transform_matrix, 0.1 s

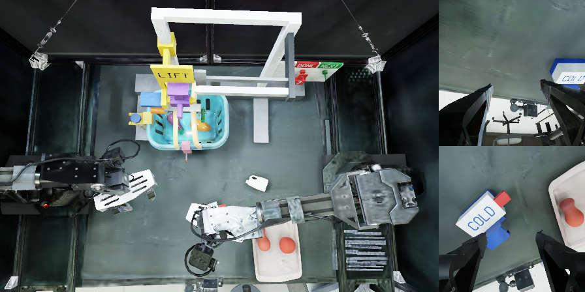R -101 -30 138, -15 -12 -98, -36 -92 17, 59. L -46 195 149, -28 -16 -95, 42 -91 3, 59. Camera 1 -1 899, 14 -3 -99, 0 -100 3
right matrix: 0.920 -0.364 -0.148 -0.101 -0.382 -0.916 -0.121 -0.030 -0.092 0.168 -0.982 0.138; gripper: 0.059
left matrix: 0.864 0.422 -0.276 -0.046 0.393 -0.906 -0.156 0.195 -0.316 0.026 -0.948 0.149; gripper: 0.059

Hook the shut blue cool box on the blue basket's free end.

right matrix: 0.917 -0.144 -0.372 -0.106 -0.228 -0.955 -0.191 -0.020 -0.327 0.260 -0.908 0.128; gripper: 0.060
left matrix: 0.861 0.427 -0.276 -0.045 0.405 -0.904 -0.135 0.193 -0.307 0.005 -0.952 0.143; gripper: 0.060
